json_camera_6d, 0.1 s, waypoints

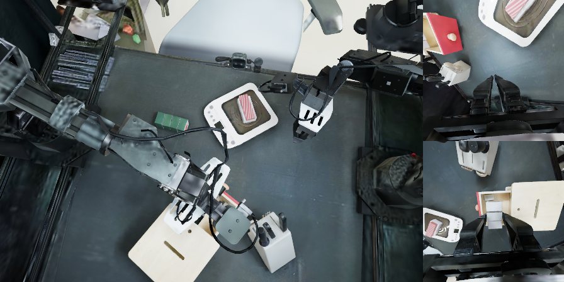R -8 138 579, 23 42 88, -64 75 -19, 36. L 211 -5 646, -20 59 78, 48 -64 61, 0. Camera 745, 0 -30 -96
{"right": {"position": [-0.008, 0.138, 0.579], "rotation": [0.737, 0.516, -0.438, -0.637, 0.746, -0.194], "gripper": 0.036}, "left": {"position": [0.211, -0.005, 0.646], "rotation": [-0.856, -0.494, 0.156, 0.478, -0.636, 0.605], "gripper": 0.000}}

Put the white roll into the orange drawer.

{"right": {"position": [-0.011, 0.144, 0.601], "rotation": [0.741, 0.516, -0.429, -0.635, 0.747, -0.197], "gripper": 0.025}, "left": {"position": [0.210, -0.005, 0.646], "rotation": [-0.855, -0.496, 0.154, 0.478, -0.636, 0.606], "gripper": 0.000}}
